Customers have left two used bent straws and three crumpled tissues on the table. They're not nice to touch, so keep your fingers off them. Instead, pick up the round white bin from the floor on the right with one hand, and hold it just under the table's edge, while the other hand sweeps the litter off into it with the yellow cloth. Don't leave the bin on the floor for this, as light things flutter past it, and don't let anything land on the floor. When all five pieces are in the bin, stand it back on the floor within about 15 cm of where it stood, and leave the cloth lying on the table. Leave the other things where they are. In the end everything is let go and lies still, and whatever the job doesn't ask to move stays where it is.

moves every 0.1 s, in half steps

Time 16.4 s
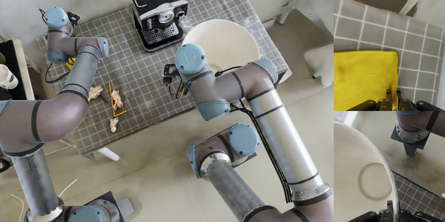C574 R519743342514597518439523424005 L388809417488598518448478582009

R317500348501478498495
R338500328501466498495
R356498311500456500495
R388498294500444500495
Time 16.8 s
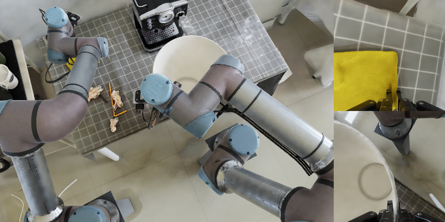C574 R499742322512597519449523417005 L388809417488598519448478582009

R413498281500434500495
R447500271500426500495
R472500266500418500495
R495500263500414500495
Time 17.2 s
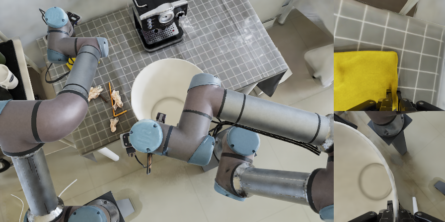C574 R491742295506597522476523406005 L388809417488598519448478582009

R510502261502410501495
R516518270502410501495
R521534277502412501495
R521570303502420501495
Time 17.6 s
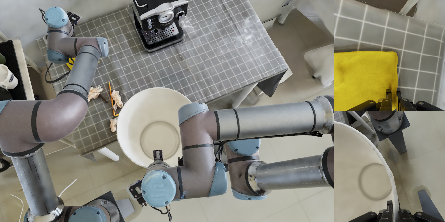C574 R491744267497597523511523403005 L388809417488598519448478582009

R522602330501430498495
R518646370501444498495
R514678402501458498495
R510704435500470500495
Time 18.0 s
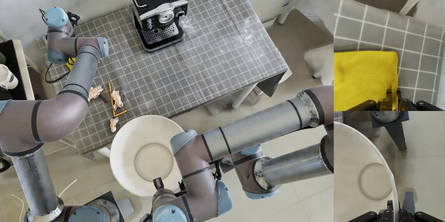C574 R493759250492597521535523409005 L388809417488598519448478582009

R508722460500480500495
R507732478500486500495
R507736488502490501495
R506738494502492501495
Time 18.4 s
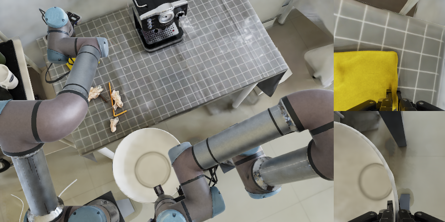C574 R493787246490597521541523412005 L388809417488598519448478582009

R507740497502492501495
R507732497500492500495
R508726498501492498495
R502700504501492498495
